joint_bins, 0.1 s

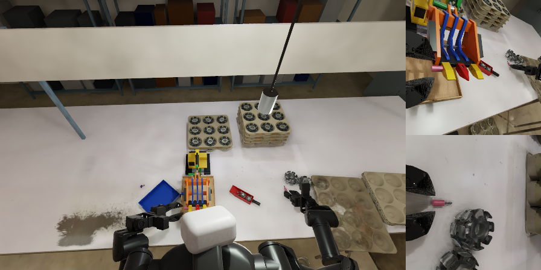R joints 15 -56 -13 -87 -49 33 15, 461 -569 24, 70 3 -71, 4 -100 0, 26. L joints 22 20 13 -158 -26 18 -87, 295 110 250, 37 -70 -61, -85 0 -52, 28. Camera -57 16 1258, 64 -3 -77, -5 -100 0

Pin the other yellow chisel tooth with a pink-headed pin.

122 129 133 133 130 127 129 72 128 128 128 128 128 128 128 78
